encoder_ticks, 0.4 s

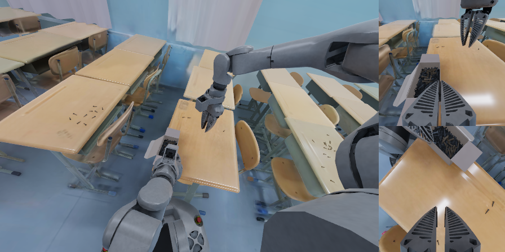R joints 63 -54 -136 -100 21 -16 64, 485 -287 91, -7 1 -100, 94 33 -6, 21. L joints 82 1 44 -138 16 58 10, 379 -104 55, 73 -34 -60, -43 -90 0, 2. Base. Head -18 48. Camera 53 8 613, 63 -29 -72, -26 -95 17
2769,1437,505,915,2287,1869,2775,21,2979,2060,2550,474,2233,2713,2161,2,0,0,2048,1845,2592

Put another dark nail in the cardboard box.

2741,1381,478,1083,2174,2153,2759,22,2979,2060,2550,474,2233,2713,2161,0,0,0,2048,1845,2592
